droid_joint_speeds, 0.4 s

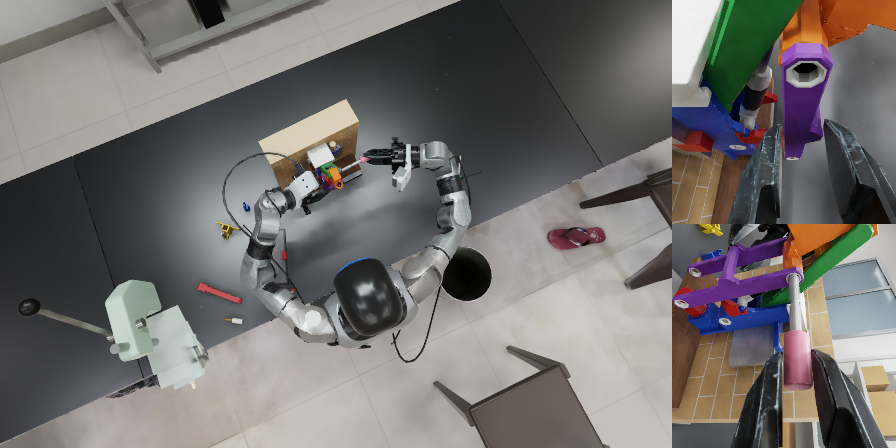R joints -50 -64 19 36 28 -64 59, 336 -154 252, 43 90 -13, 25 2 97, 16. L joints -79 41 -31 5 -39 54 -62, 325 -26 198, 7 -87 -49, -100 -8 -2, 23. Camera 17 69 1189, 20 -8 -98, -41 -91 -1

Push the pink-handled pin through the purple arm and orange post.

[0.03, -0.01, 0.00, -0.13, -0.10, 0.09, -0.13, 1.00, 0.00, 0.00, 0.00, 0.00, 0.00, 0.00, 0.00, 0.80]
